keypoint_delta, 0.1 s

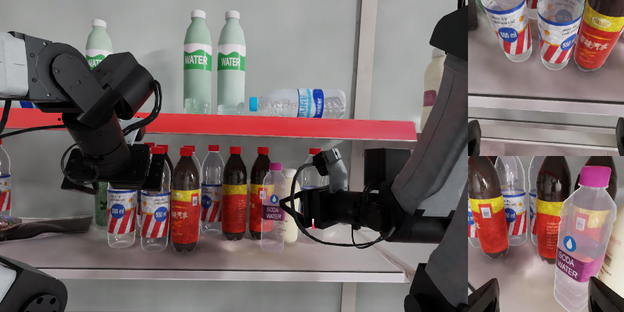R 129 147 561, -65 11 75, 76 0 65, 65. L -186 111 481, -8 64 76, 100 2 9, 96. Camera 297, 0 10 99, 100 -2 0

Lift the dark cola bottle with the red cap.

R511505488499506493487508492 L529533515461454540476465502
